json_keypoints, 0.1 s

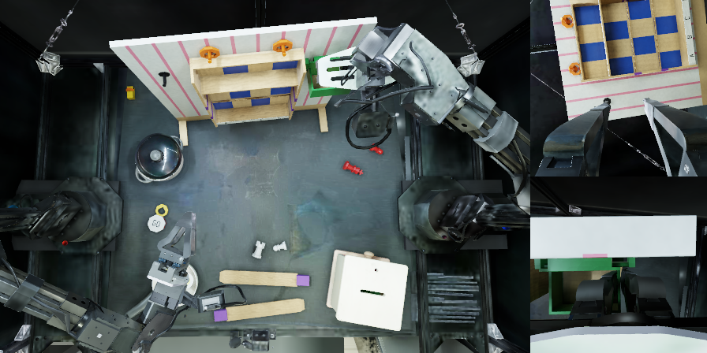R 270 -167 291, 26 0 -97, 8 -100 2, 3. L 0 128 280, 92 -37 -13, -11 7 -99, 30. Camera 15 -2 855, 11 -1 -99, 0 -100 1
{"right": {"points": [239.2, -167.2, 407.3, 269.4, -155.6, 291.2, 271.3, -178.0, 291.7]}, "left": {"points": [-111.0, 171.7, 294.8, -3.1, 129.4, 254.9, 2.2, 125.7, 304.6]}}

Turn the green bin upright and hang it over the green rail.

{"right": {"points": [234.7, -169.8, 398.9, 269.9, -159.7, 284.1, 271.4, -179.7, 284.6]}, "left": {"points": [-111.0, 171.7, 294.9, -3.1, 129.3, 255.2, 2.1, 125.6, 304.6]}}
